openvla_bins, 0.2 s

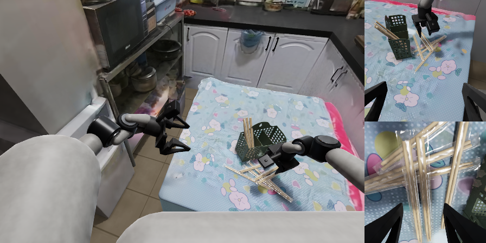R 374 189 742, -9 69 72, -38 -69 62, 47. L 13 50 578, 89 31 33, 1 72 -70, 89. Base. Camera 730, 0 -70 -71

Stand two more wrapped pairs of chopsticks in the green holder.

128 132 130 127 128 120 137 128 128 128 128 128 128 252 128 128 128
